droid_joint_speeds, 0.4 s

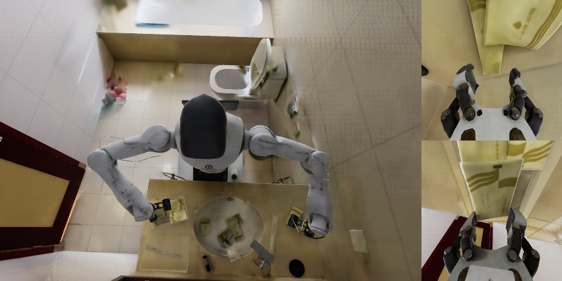R joints 6 -18 -28 -111 -56 -54 41, 319 -327 45, -1 3 -100, 95 31 0, 68. L joints 42 -19 -28 -69 147 -51 37, 372 599 35, 8 14 -99, -92 40 -2, 72. Camera 387 19 1372, -39 -1 -92, -3 100 0

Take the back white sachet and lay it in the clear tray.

[0.17, -0.08, -0.28, 0.05, -0.06, 0.12, -0.13, 0.58, -0.07, -0.12, 0.08, 0.20, 0.11, 0.05, 0.14, 0.41]
